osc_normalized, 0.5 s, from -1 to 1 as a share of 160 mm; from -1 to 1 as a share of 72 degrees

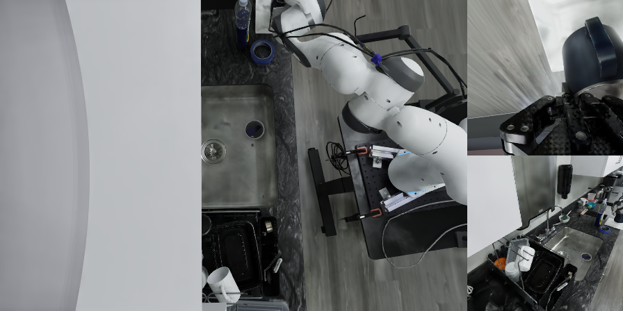R 315 -766 135, -23 -51 -83, 91 -42 0, 8. Camera 667 31 1205, -1 -18 -98, -99 15 -1

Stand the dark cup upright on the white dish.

[0.003, 0.001, 0.002, 0.000, 0.000, 0.000, 1.00]
